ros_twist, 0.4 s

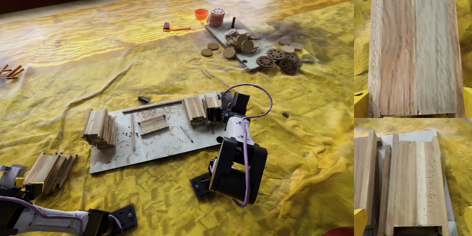R 264 -378 96, 73 -15 -66, -22 -98 -3, 94. L 243 474 68, 49 -32 -81, -51 -86 3, 78. Camera -114 -28 740, 53 -18 -83, -36 -93 -3

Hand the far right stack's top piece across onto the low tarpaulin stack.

right_twist: {linear: {x: 0.004, y: -0.002, z: -0.012}, angular: {x: -0.01, y: 0.00, z: 0.00}}
right_gripper: {position: 0.089}
left_twist: {linear: {x: 0.000, y: 0.001, z: -0.002}, angular: {x: 0.00, y: 0.00, z: 0.00}}
left_gripper: {position: 0.037}
